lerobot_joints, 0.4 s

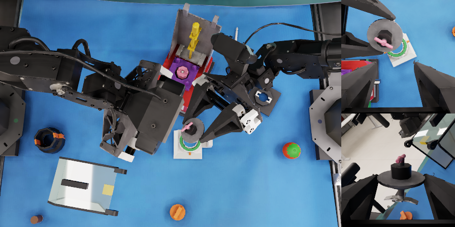R joints -17 0 43 -72 -66 75, -54 -51 229, -67 74 -7, 65 54 -52, 48. L joints -7 -2 4 -11 51 26, -57 7 283, -14 -57 -81, -91 40 -12, 39. Camera -153 3 790, 22 -1 -97, 1 -100 1
{"right_j1.pos": -17.4, "right_j2.pos": 0.4, "right_j3.pos": 42.9, "right_j4.pos": -72.5, "right_j5.pos": -66.2, "right_j6.pos": 74.9, "right_grip.pos": 71, "left_j1.pos": -6.8, "left_j2.pos": -2.3, "left_j3.pos": 3.8, "left_j4.pos": -10.9, "left_j5.pos": 51.3, "left_j6.pos": 25.6, "left_grip.pos": 57}

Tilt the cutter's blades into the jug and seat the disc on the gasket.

{"right_j1.pos": -15.8, "right_j2.pos": 3.5, "right_j3.pos": 40.1, "right_j4.pos": -71.8, "right_j5.pos": -66.8, "right_j6.pos": 74.4, "right_grip.pos": 9, "left_j1.pos": -6.8, "left_j2.pos": -2.3, "left_j3.pos": 3.8, "left_j4.pos": -10.9, "left_j5.pos": 51.3, "left_j6.pos": 25.6, "left_grip.pos": 56}
